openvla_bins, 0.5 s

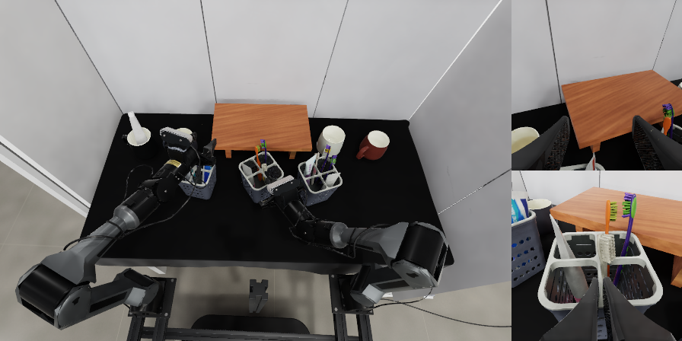R 45 33 838, -45 -56 69, 88 -40 25, 3. L -149 -88 771, 36 -62 69, 93 29 -23, 59. Camera 883, 2 -50 -87

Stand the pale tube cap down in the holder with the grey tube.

128 128 128 128 128 128 7 76 107 146 110 109 100 153
